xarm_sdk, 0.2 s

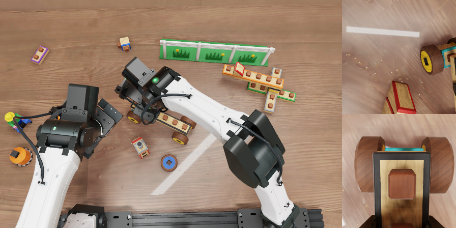R 326 104 81, 12 23 -97, 89 -46 0, 31. L 247 217 164, 36 -4 -93, 70 -65 30, 93. Camera 20 38 903, 33 -1 -94, -2 -100 0
right.set_servo_cartesian([325.8, 104.1, 81.3, 179.8, -15.1, 62.4])
right.set_gripper_position(284)
left.set_servo_cartesian([246.9, 217.4, 164.0, 162.4, -11.6, 50.8])
left.set_gripper_position(847)

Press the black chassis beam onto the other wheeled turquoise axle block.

right.set_servo_cartesian([329.5, 107.0, 80.7, 179.1, -15.1, 61.7])
right.set_gripper_position(0)
left.set_servo_cartesian([246.9, 217.5, 164.0, 162.4, -11.7, 50.8])
left.set_gripper_position(850)
